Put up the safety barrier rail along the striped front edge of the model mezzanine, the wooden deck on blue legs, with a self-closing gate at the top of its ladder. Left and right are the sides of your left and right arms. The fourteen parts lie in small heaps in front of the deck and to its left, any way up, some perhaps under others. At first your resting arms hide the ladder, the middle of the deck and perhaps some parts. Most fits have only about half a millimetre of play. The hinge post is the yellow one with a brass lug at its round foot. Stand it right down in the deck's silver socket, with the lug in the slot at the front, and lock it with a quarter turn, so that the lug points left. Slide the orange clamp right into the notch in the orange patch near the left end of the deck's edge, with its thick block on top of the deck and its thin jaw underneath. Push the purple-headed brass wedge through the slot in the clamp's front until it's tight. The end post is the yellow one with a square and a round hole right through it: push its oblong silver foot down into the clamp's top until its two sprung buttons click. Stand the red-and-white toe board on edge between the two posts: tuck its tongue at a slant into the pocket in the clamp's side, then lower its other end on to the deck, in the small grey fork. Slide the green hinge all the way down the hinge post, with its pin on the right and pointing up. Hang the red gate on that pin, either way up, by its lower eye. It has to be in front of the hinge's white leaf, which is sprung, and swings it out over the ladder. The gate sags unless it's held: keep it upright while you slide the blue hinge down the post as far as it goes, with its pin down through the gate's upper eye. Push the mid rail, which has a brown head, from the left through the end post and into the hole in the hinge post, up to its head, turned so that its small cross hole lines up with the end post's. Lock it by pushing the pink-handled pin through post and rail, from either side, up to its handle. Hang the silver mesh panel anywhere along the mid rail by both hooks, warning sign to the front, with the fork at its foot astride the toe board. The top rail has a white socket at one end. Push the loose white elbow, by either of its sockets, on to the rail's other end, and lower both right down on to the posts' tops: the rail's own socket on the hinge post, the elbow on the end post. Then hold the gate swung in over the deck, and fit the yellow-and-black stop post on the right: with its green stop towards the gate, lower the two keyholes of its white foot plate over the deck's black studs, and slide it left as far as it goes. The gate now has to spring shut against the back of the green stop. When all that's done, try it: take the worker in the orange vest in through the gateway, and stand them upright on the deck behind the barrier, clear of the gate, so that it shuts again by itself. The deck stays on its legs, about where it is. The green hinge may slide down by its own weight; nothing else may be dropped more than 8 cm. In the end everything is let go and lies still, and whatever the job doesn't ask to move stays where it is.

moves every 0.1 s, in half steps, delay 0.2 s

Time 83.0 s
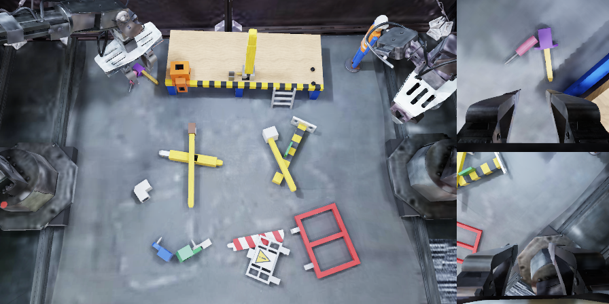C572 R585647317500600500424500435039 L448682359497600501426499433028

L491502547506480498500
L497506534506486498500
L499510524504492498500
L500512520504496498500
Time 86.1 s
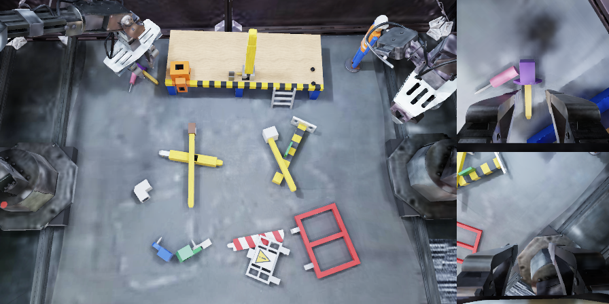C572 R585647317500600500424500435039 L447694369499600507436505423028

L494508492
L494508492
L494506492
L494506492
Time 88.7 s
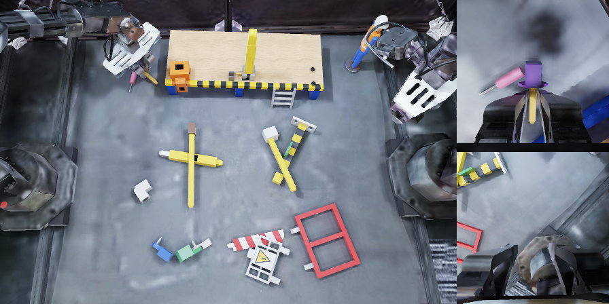C572 R585647317500600500424500435039 L446694368498600505437503423007

L512436456503498497494
L514454460
L510464446501500497494
L505468433499498498494
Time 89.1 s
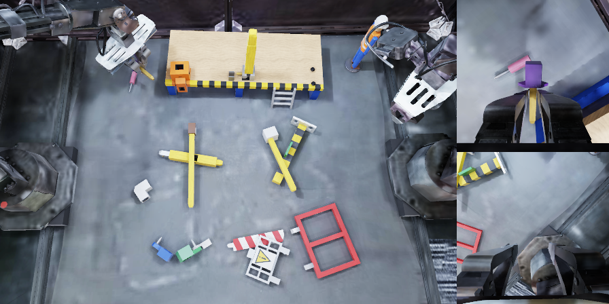C572 R585647317500600500424500435039 L446685364499600506438504422007

L506466420499498498494
L507474443
L504480442501498497494
L503480434
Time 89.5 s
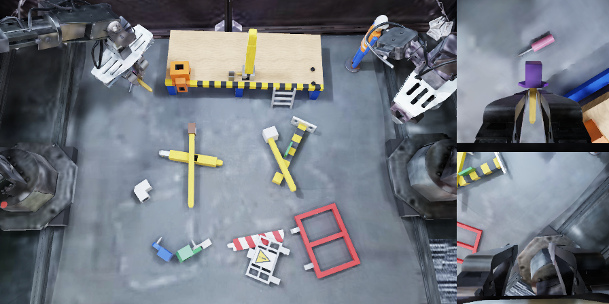C572 R585647317500600500424500435039 L447681353498600505439503421007

L505478418501496497494
L503484440
L517488443499498498494
L528490438499494498494
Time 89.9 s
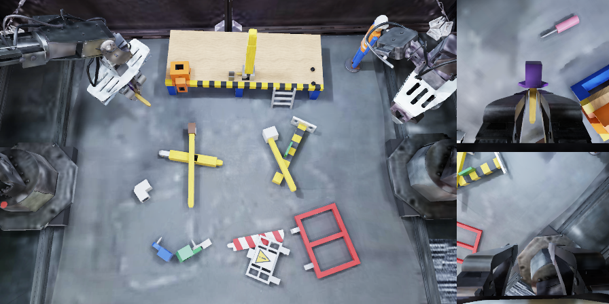C572 R585647317500600500424500435039 L447678341499600505442503419007

L539490423497496499494
L529492445
L532496448499498498494
L540496446499494498494
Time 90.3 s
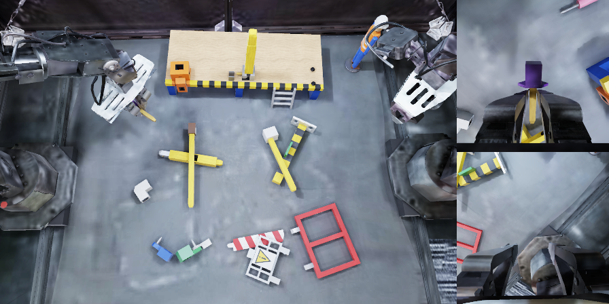C572 R585647317500600500424500435039 L451677331499600503445502417007

L554498432500494500494
L545498451
L543498452500498500494
L546496448500494500494
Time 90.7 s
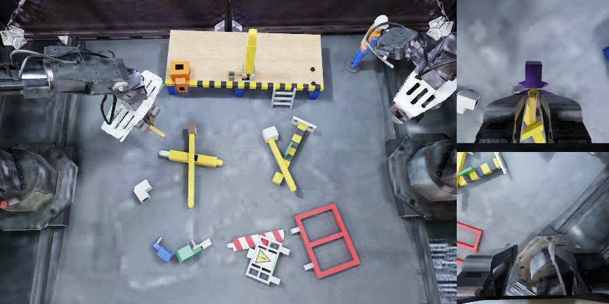C572 R585647317500600500424500435039 L457678321498600503449501414007

L554498432499496498494
L544496449
L547498452499498498494
L558498452500494500494
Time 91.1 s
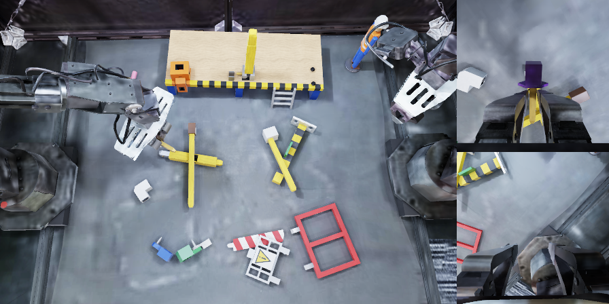C572 R585647317500600500424500435039 L463678312498600502452501412007

L568500439
L550498453499500498494
L555498460499498498494
L566500462
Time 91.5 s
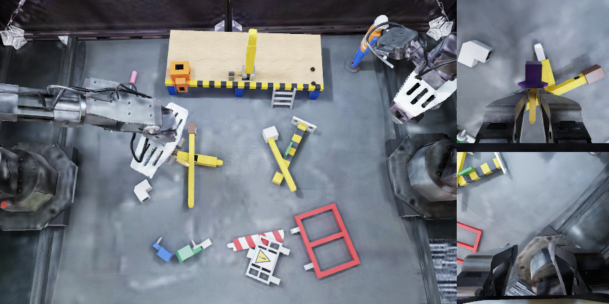C572 R585647317500600500424500435039 L471679304497600502454501411007

L578504454500498500494
L558502463
L556502462499500498494
L565506458499498498494
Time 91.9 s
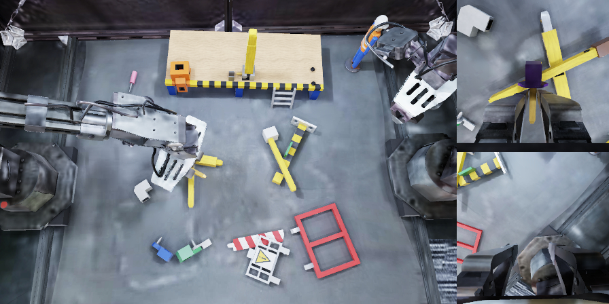C572 R585647317500600500424500435039 L480680297496600502456500410007

L575510447499498498494
L554504458
L553504456499498498494
L554508454
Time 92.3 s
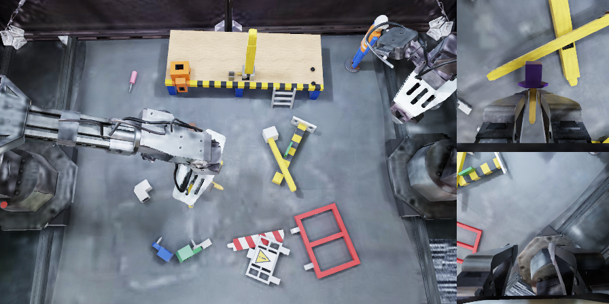C572 R585647317500600500424500435039 L490683291495600502458500409007

L556510448
L540502460
L531504470
L530506474498498496494
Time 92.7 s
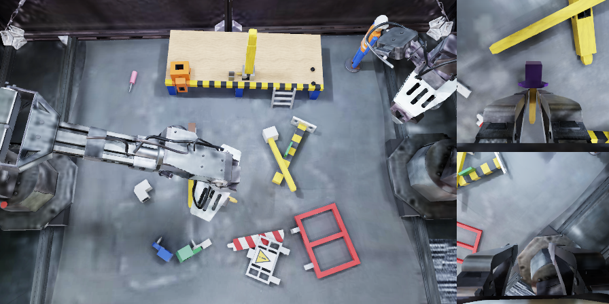C572 R585647317500600500424500435039 L497686284495600502459500409007

L530508472
L526504474
L519504479
L515504485
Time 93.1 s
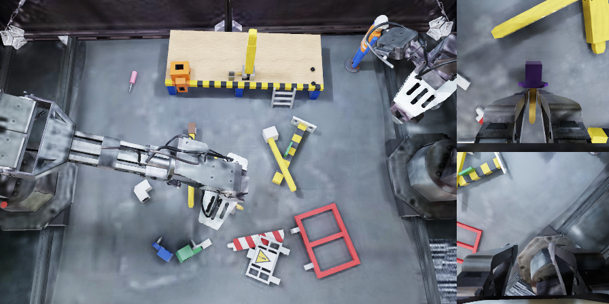C572 R585647317500600500424500435039 L500689281494600502460500408007

L513504490
L513504490
L511506491
L507504491
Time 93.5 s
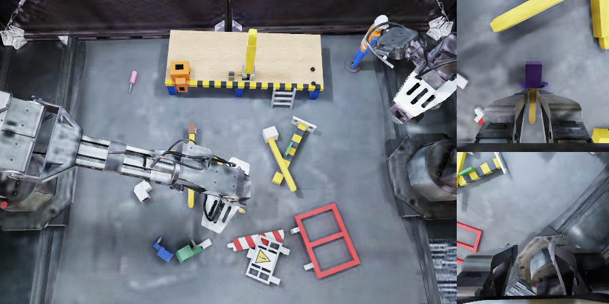C572 R585647317500600500424500435039 L501691280495600502460500408007

L507500491
L505496491
L503494492
L503494492
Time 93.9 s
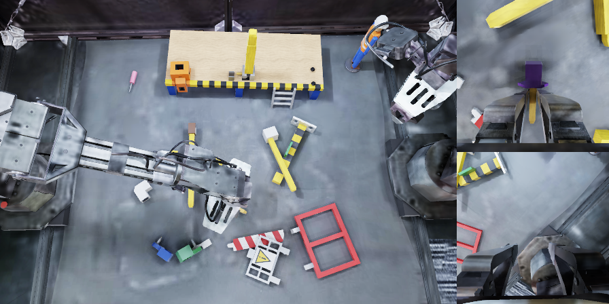C572 R585647317500600500424500435039 L502693280495600502460500408007

L503494492
L504494494
L504494494
L503494497
L504494498
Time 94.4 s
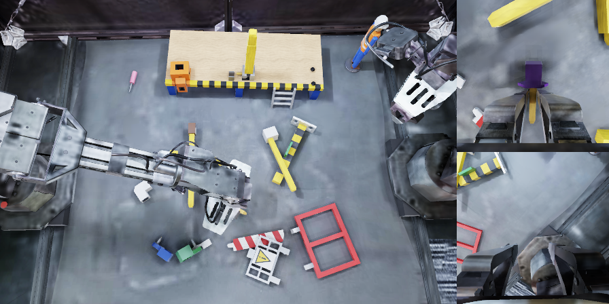C572 R585647317500600500424500435039 L502693279495600502460500408007

L504494498
L504494498
L503496501
L504496500
L503496501
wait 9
L501506502501498502494
L503510503503496501494
L503512503503494501494
L501522502
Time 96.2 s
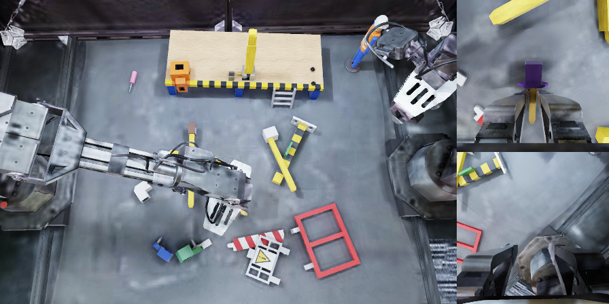C572 R585647317500600500424500435039 L503692279496600502460500408007

L499528503
L496530500
L496526500
L494522502
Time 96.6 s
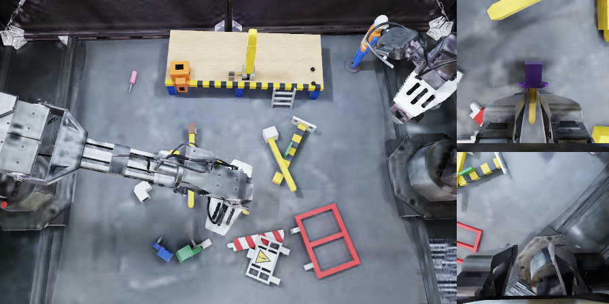C572 R585647317500600500424500435039 L504693279497600502462501407007

L494520502
L494520500
L494520500
L494520500
L496516502
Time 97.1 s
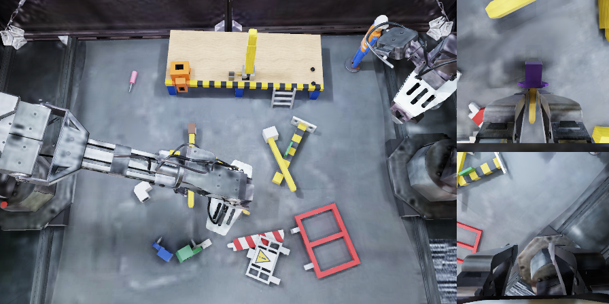C572 R585647317500600500424500435039 L504694279497600502462501407007

L498508501
hold
hold
hold
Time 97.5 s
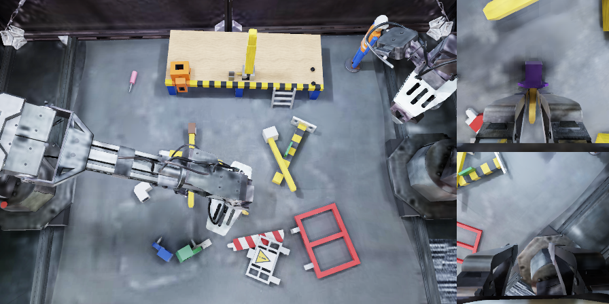C572 R585647317500600500424500435039 L503696280495600503462501407007

L500500500500500500524
L498500501500500500524
L498500501500500500518
hold
hold
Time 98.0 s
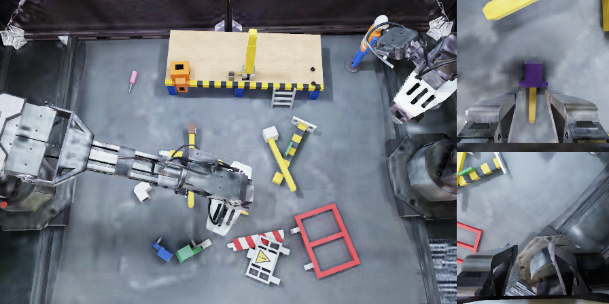C572 R585647317500600500424500435039 L503696280496600503463501407028

hold
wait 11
L504474498
L506450498499500498500
L508428499498510496500
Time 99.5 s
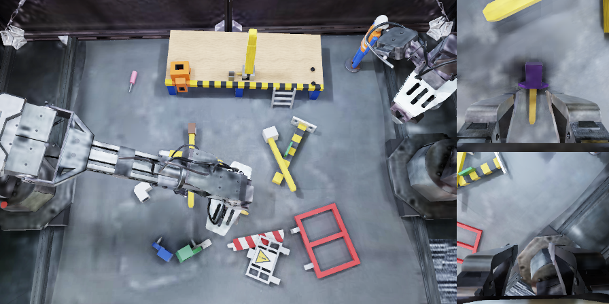C572 R585647317500600500424500435039 L503696280495600503463501407029

L513418495498520494500
L511434495496532495500
L507450497496538495500
L507464497495542493500
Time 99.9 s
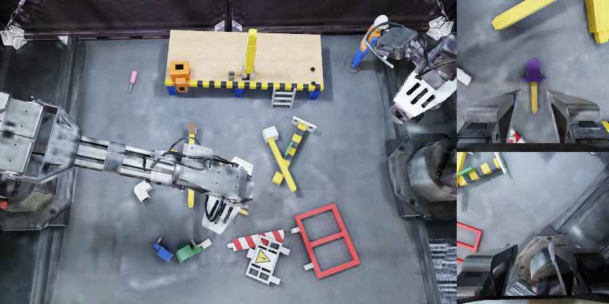C572 R585647317500600500424500435039 L502687280494600503455500411029

L508472499495544493500
L506480500495544493507
L503486501496542495507
L501488502496540495500
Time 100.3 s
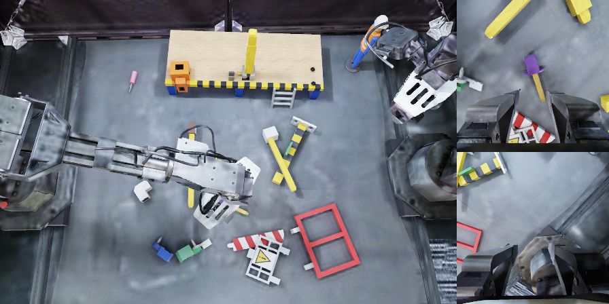C572 R585647317500600500424500435039 L502683279497600502432499426031

L500492504496542495500
L499494507498542494500
L501494508498542494500
L501494508498540494500
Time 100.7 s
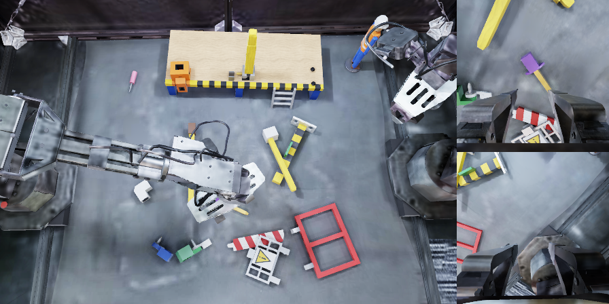C572 R585647317500600500424500435039 L501682278499600500414499448036

L500494506498540494500
L499494507498540494500
L500494506497542493500
L501494508499542492500
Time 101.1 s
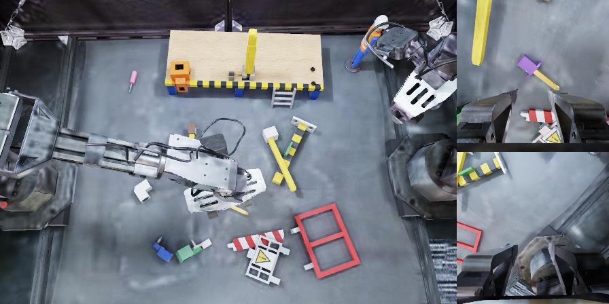C572 R585647317500600500424500435039 L501682278501600499404500474036

L501494508500542494500
L499494509500540494500
L499494509500542494500
L502494510499540492500
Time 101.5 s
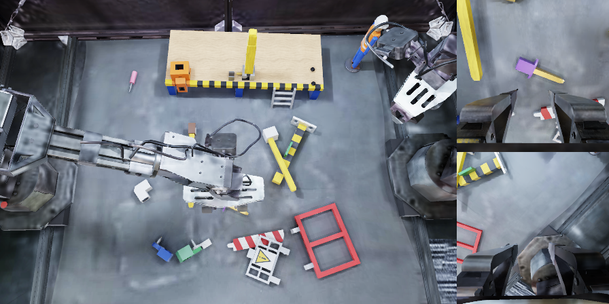C572 R585647317500600500424500435039 L500682278503600498400503501036

L501494508499540492500
L501496508500542494500
L501496508501542493500
L501494508501542491500
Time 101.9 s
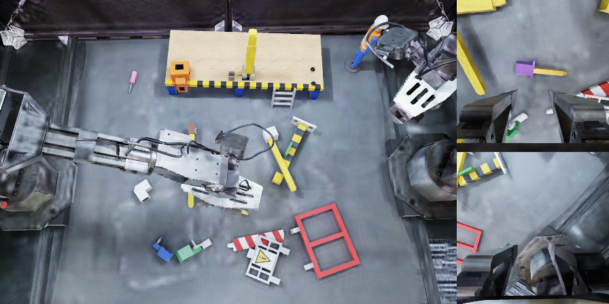C572 R585647317500600500424500435039 L499682278505600496404506529036

L501494508501540491500
L502494510501540491500
L502496510501542493500
L502494510503542492500
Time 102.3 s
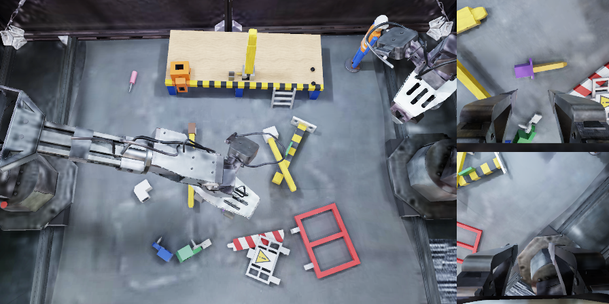C572 R585647317500600500424500435039 L498682278507600496416509554036

L502494510503540492500
L502494510502540490500
L502496510502542490500
L502494510502542490500
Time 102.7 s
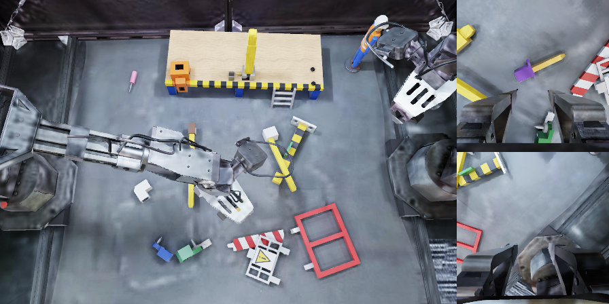C572 R585647317500600500424500435039 L497682279509599495435510575036

L502494510502540490500
L504494509502540490500
L504494509502540490500
L504494509503540492500
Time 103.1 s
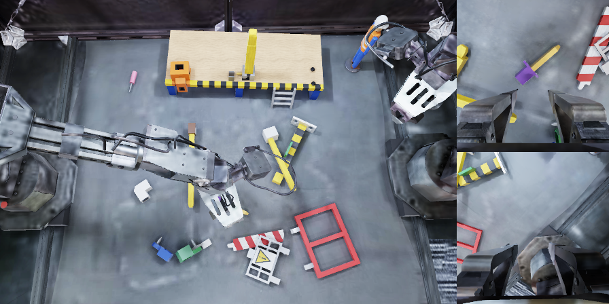C572 R585647317500600500424500435039 L496683279512599494458510590036

L504494509505540491500
L503496512504540490500
L504494509504542490500
L504494509504540490500
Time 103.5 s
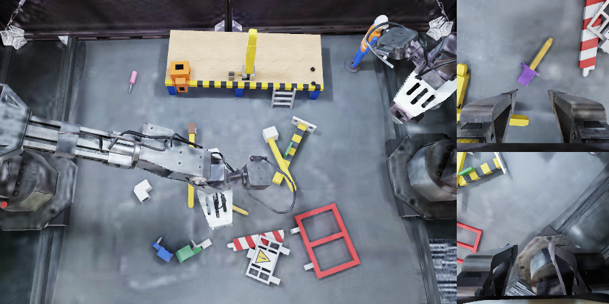C572 R585647317500600500424500435039 L496683280514599493485509598036

L504496509505540491500
L504496509504540490500
L504496509504540490500
L506498508506540489500
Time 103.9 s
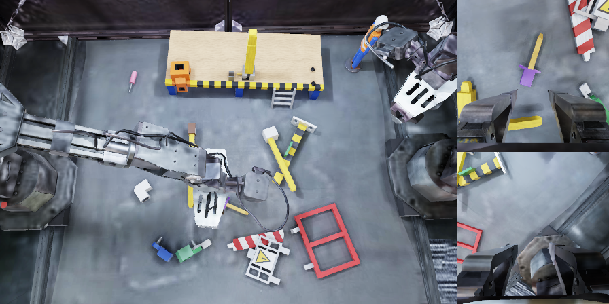C572 R585647317500600500424500435039 L495683281516598493513505599036

L506502508507540491500
L508508508503526492500
L509512505502510495500
L509516505
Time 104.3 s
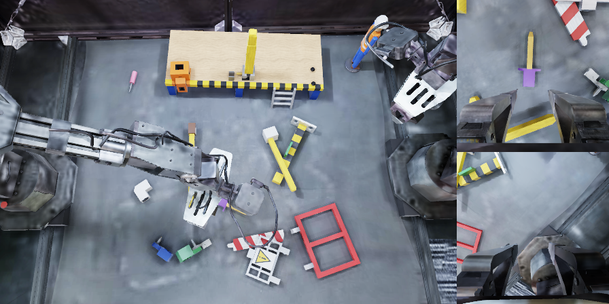C572 R585647317500600500424500435039 L495684281518598492538500593036

L509518505499500498500
L507524501
L508528503500502500500
L505528502
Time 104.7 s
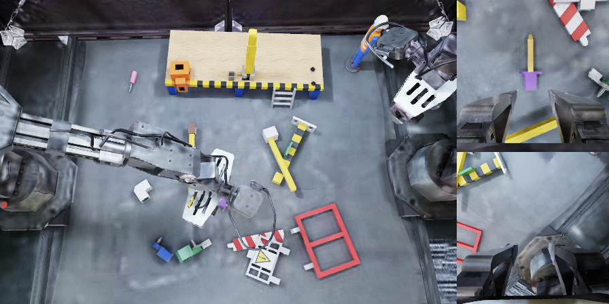C572 R585647317500600500424500435039 L496685281520598492541499591036

L503520503
L502516504
L502514504
L502514504
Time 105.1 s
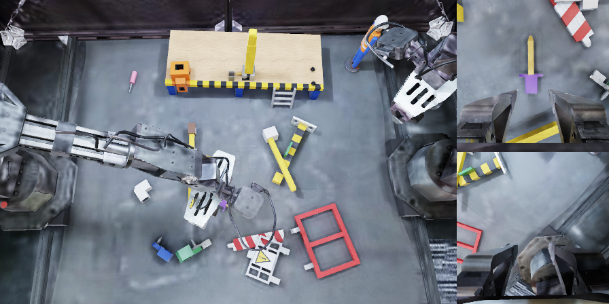C572 R585647317500600500424500435039 L496686281521597492541498591036

L502514504
L503508503
L502506504
hold
